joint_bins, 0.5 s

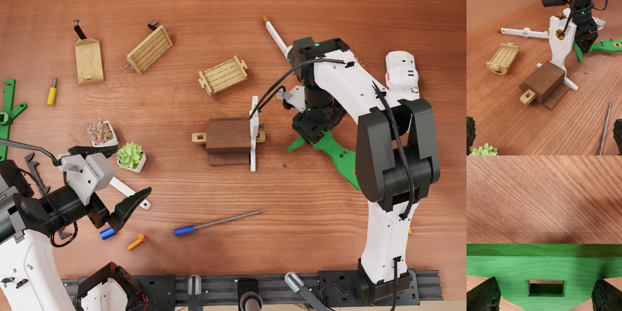R joints 16 124 92 -73 7 -26, 334 -177 38, -23 -18 -96, 67 -74 -3, 60. L joints 34 55 48 -74 65 80, 204 202 236, 56 -71 -41, -79 -62 -1, 91. Camera 27 19 880, 30 0 -95, -3 -100 -1

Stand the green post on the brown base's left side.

127 128 129 127 127 127 51 128 128 128 128 128 128 254
